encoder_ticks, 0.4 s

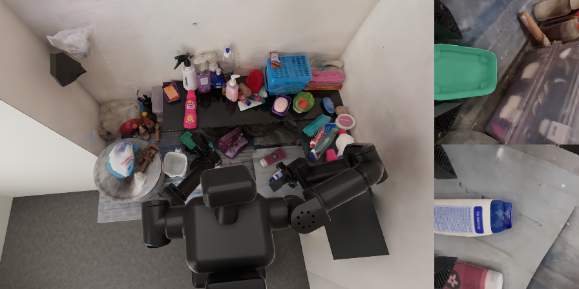R joints -117 -67 179 -136 6 43 17, 223 -357 67, 18 -5 -98, 88 46 14, 99. L joints -19 7 -49 -66 55 -11 72, 488 160 19, 58 50 -64, 66 -75 1, 87. Camera -34 20 1391, 34 -1 -94, -8 -100 -2
717,1285,4081,499,2119,2532,2246,99,1832,2125,1496,1298,2670,1920,2872,87

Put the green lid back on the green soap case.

717,1285,4081,499,2119,2532,2246,98,1838,2150,1494,1232,2677,1950,2905,88
